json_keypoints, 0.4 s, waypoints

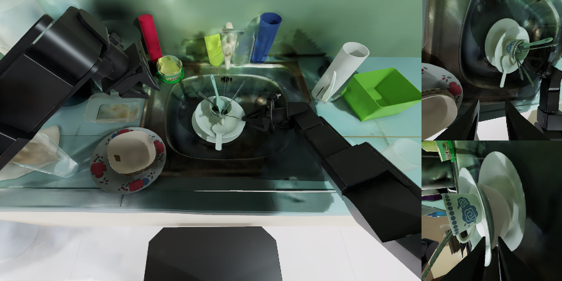R 603 -111 -22, 17 91 -39, -7 -38 -92, 15. L 546 159 177, 16 -44 -88, 31 -83 47, 32. Base. Camera 221 22 511, 49 -2 -87, -1 -100 1
{"right": {"points": [583.2, -219.5, 24.2, 604.3, -103.9, -6.0, 601.8, -117.3, -38.4]}, "left": {"points": [526.7, 212.3, 282.8, 554.1, 137.7, 189.2, 538.4, 180.5, 164.8]}, "base": [0.0, 0.0, 0.000]}

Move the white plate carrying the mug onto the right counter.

{"right": {"points": [584.1, -215.4, 24.0, 604.2, -102.7, -13.3, 602.9, -110.3, -31.8]}, "left": {"points": [526.7, 212.4, 282.8, 554.3, 137.6, 189.4, 538.4, 180.7, 164.8]}, "base": [-0.1, 0.0, 0.000]}
